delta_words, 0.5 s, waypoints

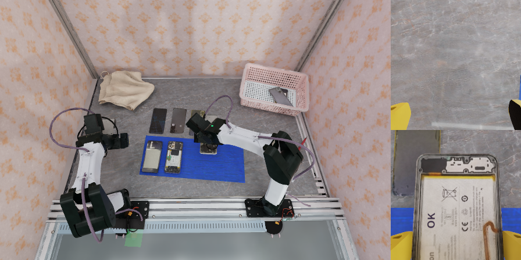R 76 858 468, 7 87 49, 100 -4 -7, 76. L -345 836 431, -4 87 49, 100 0 10, 86. Camera 945, 1 86 50, 100 -2 0

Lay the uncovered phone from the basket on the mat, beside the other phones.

R left 50 down 25 near 58 tipaway 3 tipleft 4 close 20 L right 0 tipaway 0 close 1
